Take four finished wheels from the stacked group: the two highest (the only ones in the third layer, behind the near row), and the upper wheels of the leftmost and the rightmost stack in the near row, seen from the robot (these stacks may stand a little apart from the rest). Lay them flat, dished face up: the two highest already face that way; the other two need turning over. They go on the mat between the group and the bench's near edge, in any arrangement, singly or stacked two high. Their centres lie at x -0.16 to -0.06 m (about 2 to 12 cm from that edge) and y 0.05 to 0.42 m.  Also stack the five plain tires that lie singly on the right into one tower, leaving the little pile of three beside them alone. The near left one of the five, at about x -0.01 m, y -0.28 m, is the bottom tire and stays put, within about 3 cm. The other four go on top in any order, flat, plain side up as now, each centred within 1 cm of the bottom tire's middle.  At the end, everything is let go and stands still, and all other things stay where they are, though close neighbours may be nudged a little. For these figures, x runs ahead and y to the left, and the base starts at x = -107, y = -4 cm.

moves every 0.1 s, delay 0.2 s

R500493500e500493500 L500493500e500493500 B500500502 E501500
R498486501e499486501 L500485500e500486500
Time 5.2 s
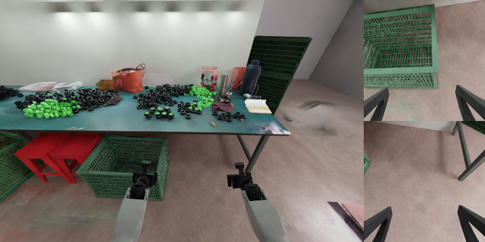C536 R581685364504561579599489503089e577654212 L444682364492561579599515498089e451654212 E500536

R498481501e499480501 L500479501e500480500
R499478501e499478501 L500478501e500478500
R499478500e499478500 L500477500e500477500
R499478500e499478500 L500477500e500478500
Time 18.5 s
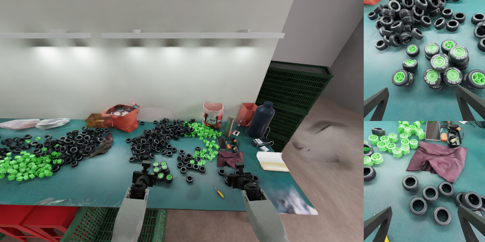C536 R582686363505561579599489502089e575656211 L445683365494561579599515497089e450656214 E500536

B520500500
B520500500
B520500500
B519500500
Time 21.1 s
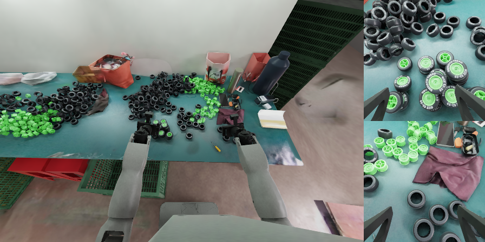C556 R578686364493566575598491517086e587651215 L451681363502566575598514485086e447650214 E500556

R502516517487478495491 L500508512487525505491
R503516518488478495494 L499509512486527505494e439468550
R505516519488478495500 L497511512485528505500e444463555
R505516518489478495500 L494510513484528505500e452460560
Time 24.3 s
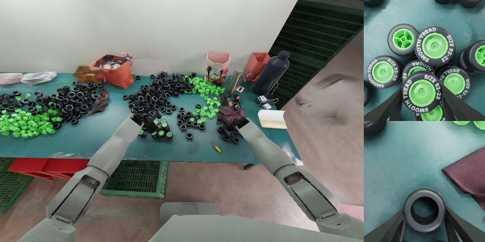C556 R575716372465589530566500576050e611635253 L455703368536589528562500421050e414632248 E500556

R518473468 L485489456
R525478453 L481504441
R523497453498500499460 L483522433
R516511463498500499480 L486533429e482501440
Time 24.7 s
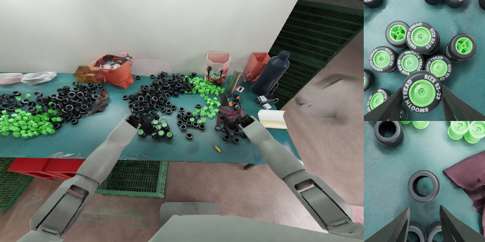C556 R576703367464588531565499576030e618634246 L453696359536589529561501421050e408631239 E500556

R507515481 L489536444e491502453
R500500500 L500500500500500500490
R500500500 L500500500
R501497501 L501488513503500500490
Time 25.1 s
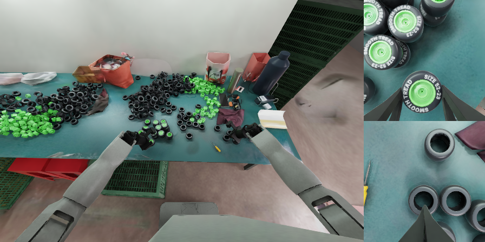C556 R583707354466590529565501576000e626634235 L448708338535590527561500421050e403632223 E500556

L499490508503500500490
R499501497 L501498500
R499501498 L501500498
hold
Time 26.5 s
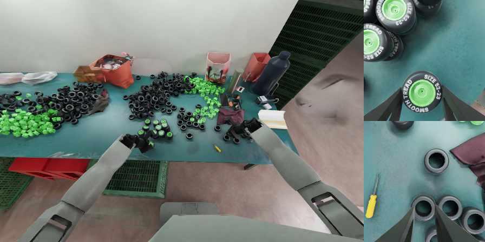C556 R580700361468590530567500574036e624633240 L448709336535589528561501421050e402632220 E500556

R479511522500501502513 L503504500
R494512510 L502502501
R504507504
R504503503 L502499501
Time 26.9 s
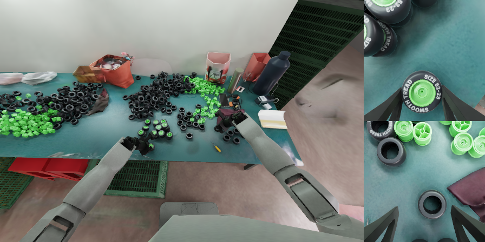C556 R566705373466589530569502573071e610635253 L447713335536589528561500421050e403632219 E500556

R501499503 L502499501
R500497503 L502499501
R501496503 L502499501
R501496503 L502499501
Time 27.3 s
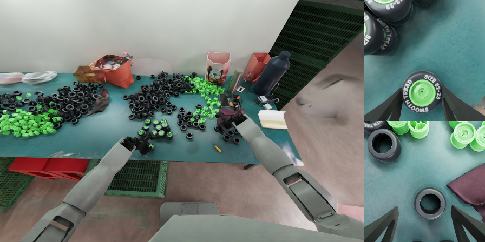C556 R568708373467590530569502572071e610636253 L447713335535589528561500421050e403633219 E500556

R501497502 L502499501
R500498501 L502499500
hold
hold
hold
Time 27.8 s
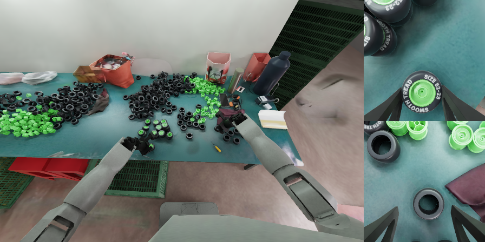C556 R569708374467589530569501572071e609635254 L448713335536589528561500421050e403633219 E500556

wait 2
R501504503
R502509506
R501513505
R498514502
R496514499
R497512498
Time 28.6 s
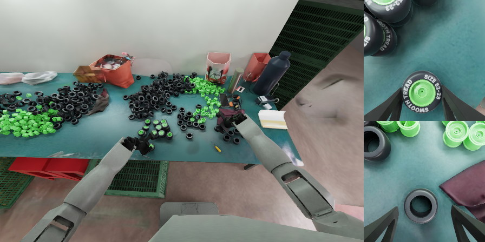C556 R570711376468589531570500572071e608635255 L448713335536589528561500421050e403633219 E500556

R498507500500500500460
R499503501500501500460
R498500501500500500460
R497499500500500500460
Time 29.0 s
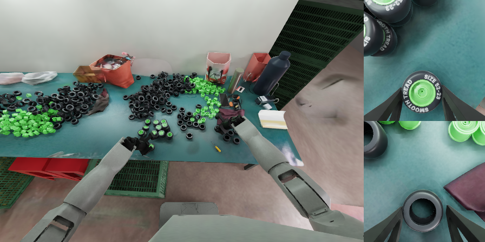C556 R570715375468589531570501572054e606636256 L448713335536589528561500421050e403633219 E500556

R498499500500500500460
R498499500500500500460
R499494499
R498488499
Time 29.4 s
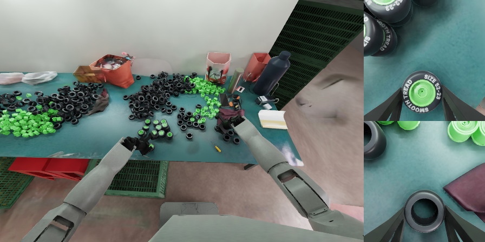C556 R570716376468589531570500571050e606636256 L448713335536589528561500421050e403633219 E500556

R505477489500499500490
R512470479499498500490
R530475460499498500490
R540482446499498499490
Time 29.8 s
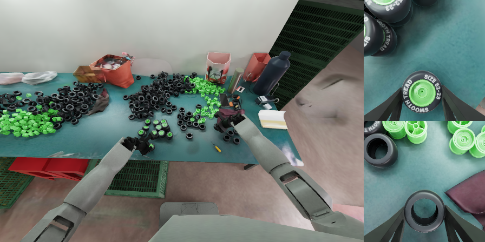C556 R567708374466589532569500573050e609636253 L448713335536589528561500421050e403633219 E500556

R535501447498498499490
R525516456497498498490
R510520476
R497515490
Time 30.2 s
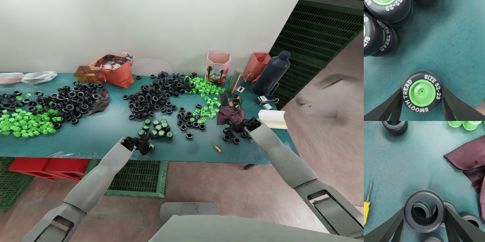C556 R582702359467589531567499574050e624634239 L448713335536589528561500421050e403633219 E500556

R496508499
R497506501
R498503501
R499502500
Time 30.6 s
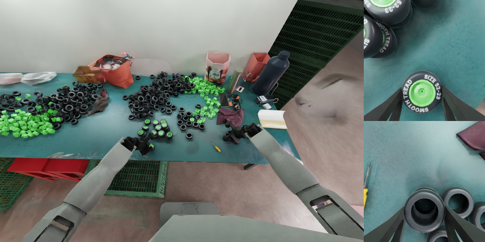C556 R582708354467590529566500575050e625634236 L448713335536589528561500421050e403633219 E500556

hold
hold
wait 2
R499499500500499501531 L500502501
R499499500500499501531 L500504501
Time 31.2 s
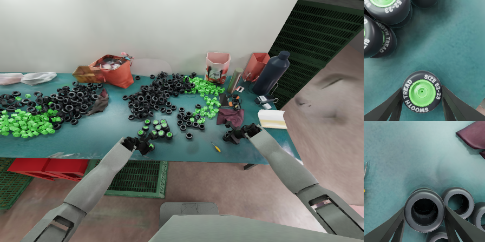C556 R583709355467590529567500575050e624635236 L448713335536589528561500421050e403633219 E500556

R500499500500500500527 L501504500
R500499500500500500507 L501503500
R500495499 L500500501500500500531
R500490499 L499499501500500500531
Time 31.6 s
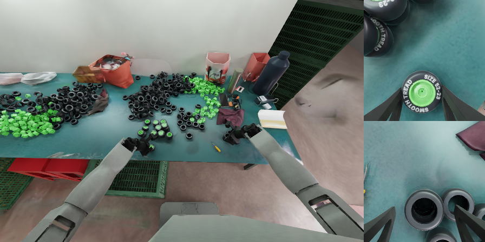C556 R582709355466589529566500575079e624635236 L448715334536589527561500421050e404633219 E500556

R502482499 L500500500500500500528
R503475498 L500499500500500500508
R526482492500501499493 L500494500
R544493484500500500493 L500488500
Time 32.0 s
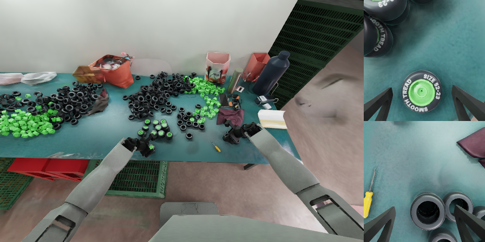C556 R580704355465589530565501576079e626634235 L448715335536589527561500421079e404633219 E500556

R546509480 L499477503
R537517481 L501466506
R519514489 L509460524501502500500
R503511493 L518459539501503500500
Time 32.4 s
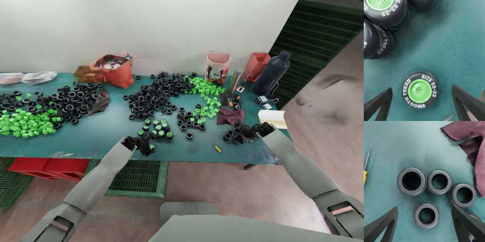C556 R596701352466589531566499575072e633630231 L449710335536589527561499421079e403632220 E500556

R499507497 L526459556502503500494
R499505498 L530463562502503500494
R499503498 L534473562501503500495
L535477566501503500500e535496564
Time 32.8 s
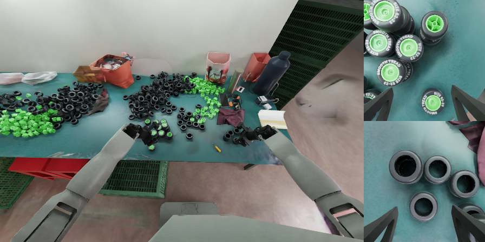C556 R598705350466589530566500575072e634630230 L456696348537589526558499419075e404631232 E500556

L532486560e536496557
L530492553501503500500e535495550
L521497536e526497533
L511502518
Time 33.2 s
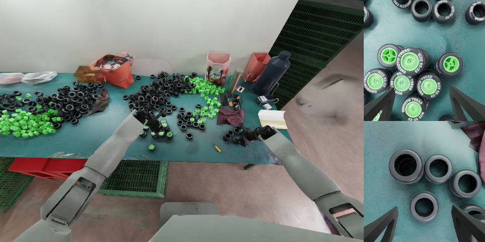C556 R598705350466589530566500575072e634630230 L466693367537590524556499417073e413631249 E500556

L501507502
L495508499
L497503499
hold
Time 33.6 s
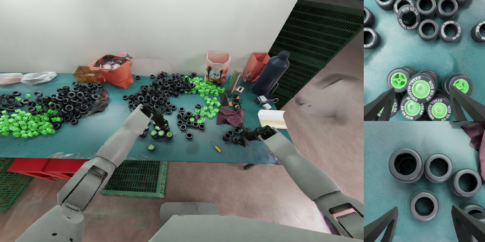C556 R598705350466589530566500575072e634630230 L471693374539589525554500416073e420630257 E500556

hold
L498501500
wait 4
R501505500 L497506499
R502512500 L497513499
R501517500 L497519498
R499517501 L500521498
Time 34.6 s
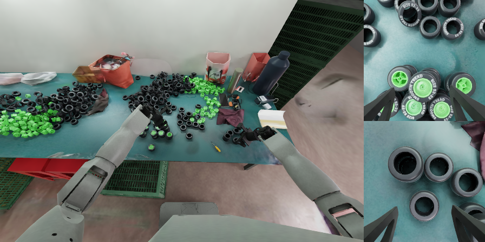C556 R598707350465589530566500575072e634630230 L469695374538589525554501416073e420630257 E500556

R499513503 L503517498
R500509504 L504513499
R501504505501500499460 L503507499500500499460
R501501504501500499460 L502504500500500499460
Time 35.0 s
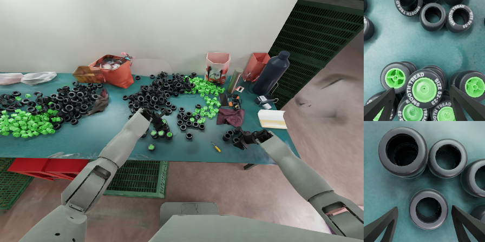C556 R598715348465589529566501575072e631632230 L468702374538589525554500416073e422631257 E500556

R500498504501500500460 L502501500500500500460
R500497504501500500460 L502500500500500500460
R500497503501500500460 L501500500500500500460
R500497503501500500460 L502500500500500500460
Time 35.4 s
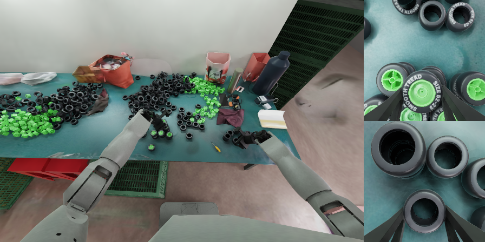C556 R599716349465589529566501575050e630632231 L468704374538589525554500416049e423632257 E500556

R500492503 L501494500
R500486503 L501488500
R498469502 L490481490
R496455503 L479476481
R480452510 L457488464
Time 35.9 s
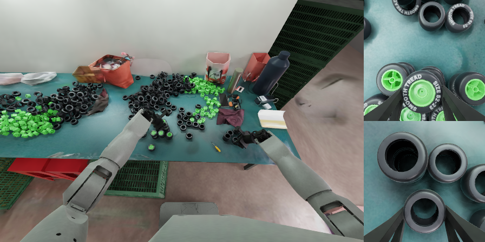C556 R597713349465589530565501576050e631632231 L469702373538589525554500416049e422632256 E500556

R463455515 L444500454
R458480516 L440514445
R459503514 L443519444
R481515507 L447523446
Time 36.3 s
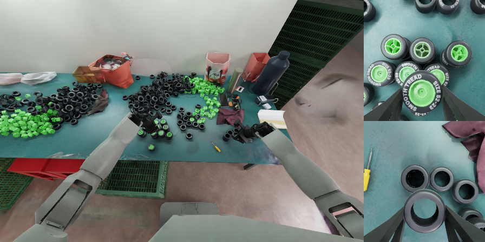C556 R589698352466589530566500575050e633630231 L455697361539589526554501416050e409630243 E500556

R494514501 L450524449
R502507502 L460525459
R506504504 L471525468
R503502503 L487519484
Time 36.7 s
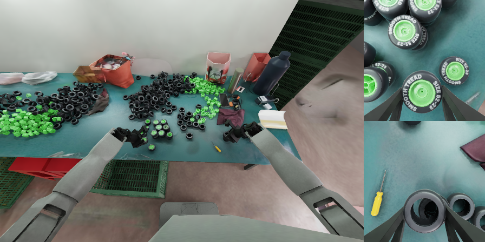C556 R579702353464589529565501576050e626634235 L434706341538589525554501416050e397627226 E500556

R502501503 L495512495
R502499503 L500505501
R502498502 L502502502
R500497502 L503499503
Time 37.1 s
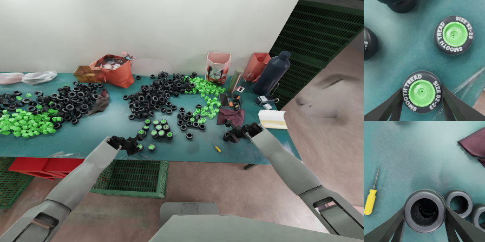C556 R581704354465589529565501576050e626634235 L428714334537590524554500416050e395626220 E500556

R501497502 L501498503
R501497503 L502497502
R501497503 L502497502
R500497502 L502498502
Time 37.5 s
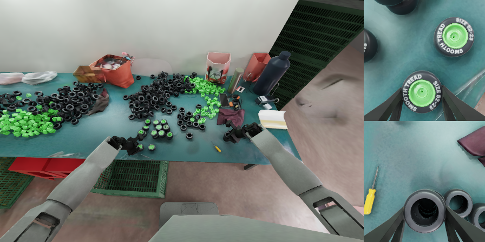C556 R581704354465589529566501576050e626634235 L428714335538589524554500416050e395626221 E500556

R501497502 L501498501
R501498502 L502498501
R501497503 L501498501
R501497503 L501498501
R501497502 L501498501
R500497503 L501498501
R500497502 L501498501
R501497502 L501498501
R501497502
R501498502
R501497503
R502497502
R502495503
R503496503
R504496504
R504496504
R503496504
R502497503
R502497503
R501496503
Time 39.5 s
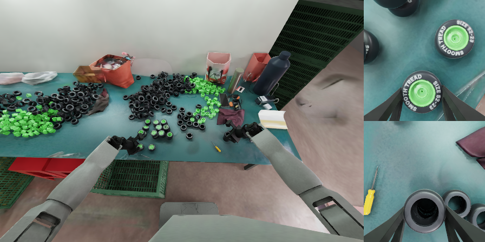C556 R582704354465589530565501576050e626634235 L429714335538589524554500416050e395626221 E500556

R501496503
R501497503
R501497502
R501497502
R501497502
R501497502
R501496502
R501497502
R501497502
R501498501
R501498501
R501498501
R501498501
R501498501
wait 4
R500499500500500500531 L500501500
R500499500500500500531 L500504500
R500499500500500500526 L500504500
R500499500500500500507 L500503500
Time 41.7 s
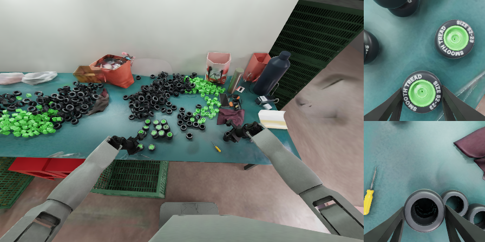C556 R582704355465589530565500576063e626634235 L429714335538589524554500416049e395626221 E500556

R500493500 L500501500500500500532
R500488500 L500501500500500500532
R501479501500496499500 L500501499500500500528
R502475501499493498500 L500500499500500500508
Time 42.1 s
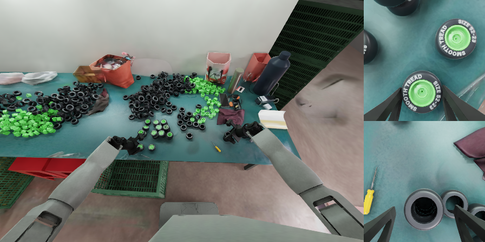C556 R582703355465589530565500576079e627633236 L429715335538589524554500416062e396627221 E500556

R508472507500483496500 L500495500
R511473512500475495500 L499490500
R517472519501472494496 L498481500
R519474522502474494500 L498472501500499500500
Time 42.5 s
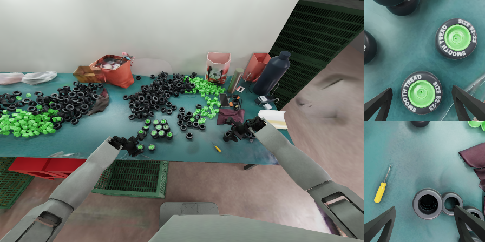C556 R581695354462590521550501586079e633628240 L429715335538589524554500416079e396627221 E500556

R514480517502482495500 L495480501
R513490518501481495500 L494480515500494501500
R513501515499475495500 L496473530499489501500
R512514514499471494500 L499472545500486500493
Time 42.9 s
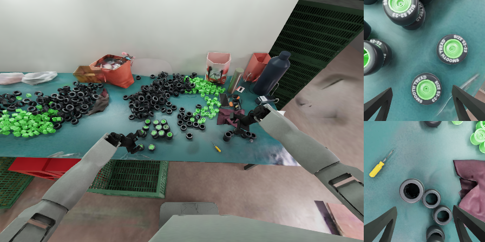C556 R587687360464593510519497598075e637618253 L429707337537589526556500417079e394625222 E500556

R506515516501472495500 L499471557502486499493
R500518511500472496500 L500484548502489499500
R497522505499471496500 L500496536500491499500
R495522504500480497500 L500505518499494500500
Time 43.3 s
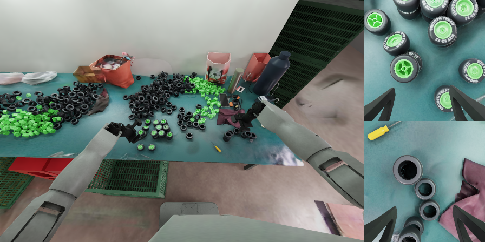C556 R593693364471596496479498598075e633615263 L427698353532589532570501428072e398627229 E500556

R495520503500489498500 L501508508500497500500
R496516501500495499500 L501508500
R497513500 L499506498
R498507501 L499502499
